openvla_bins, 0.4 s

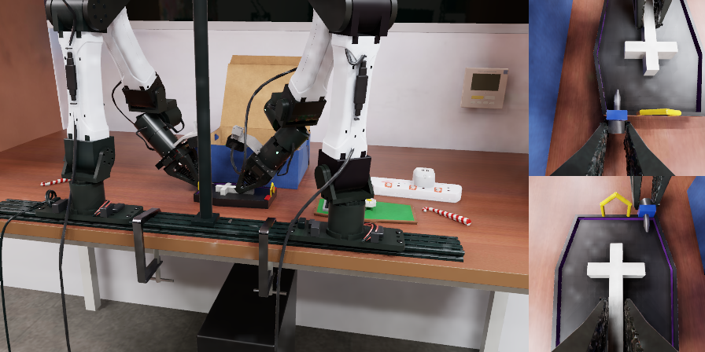R -51 25 1020, -65 66 38, 24 -30 92, 11. L -157 10 1076, 65 76 7, -25 30 -92, 12. Camera 367, 1 -95 -31

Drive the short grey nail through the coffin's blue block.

128 128 128 126 127 128 74 127 128 129 126 127 128 74
